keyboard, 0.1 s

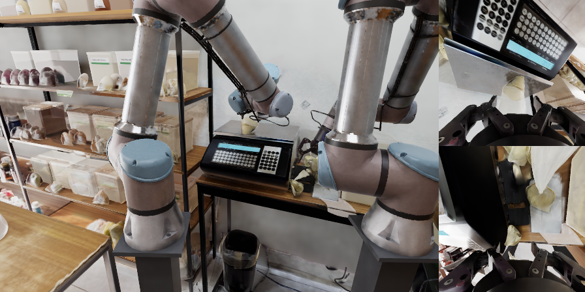R 351 457 926, -40 92 -3, 80 34 -49, 78. L 145 299 1118, -7 67 74, -100 1 -10, 87. Camera 578, 0 37 93, 100 0 0

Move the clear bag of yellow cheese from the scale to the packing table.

R> a1 f1 s1 k2 e5 x1 L> a1 f10 w10
